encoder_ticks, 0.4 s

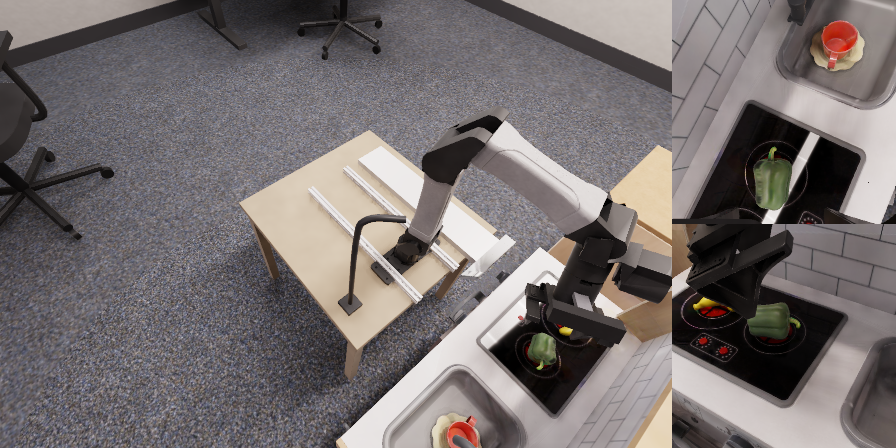R joints 13 89 75 -60 27 76, 323 34 96, 34 -39 -86, -89 -43 -16, 74. Camera 222 -416 743, -44 35 -83, 62 78 0
2194,3055,2899,1361,2354,2912,74

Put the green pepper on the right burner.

done
